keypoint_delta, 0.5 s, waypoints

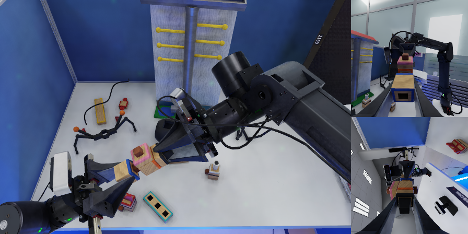R -16 366 228, -87 38 -32, 39 92 2, 31. L -81 394 204, 86 -39 33, 31 -11 -94, 31. Camera 703, 1 76 65, 100 -1 0

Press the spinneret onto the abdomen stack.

R500500500512528500488471499 L502499501491503529510496470
